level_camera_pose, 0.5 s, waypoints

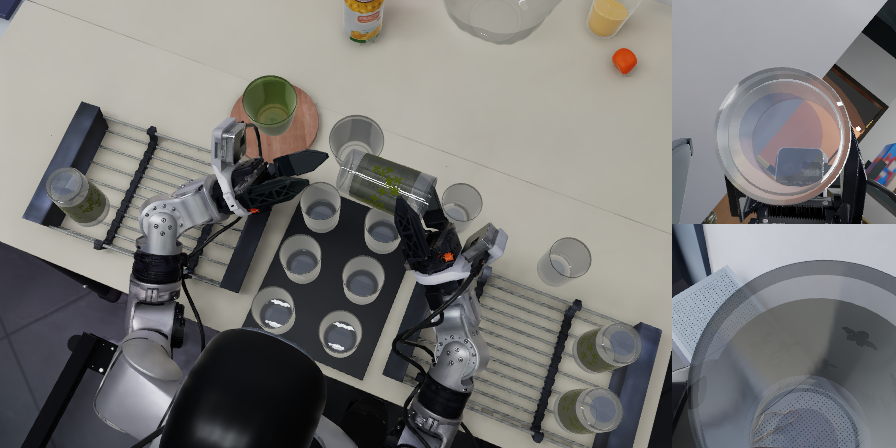R 87 756 273, -36 -59 72, 37 61 70, 61. L -32 766 306, 87 -48 8, -29 -65 -70, 74. Camera 1020, 0 95 30, 100 0 0
R522689318464441572537561570061 L492691327587452508471435430074

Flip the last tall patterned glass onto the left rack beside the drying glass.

R519687318464435567532559574020 L491691327587451508470435430074
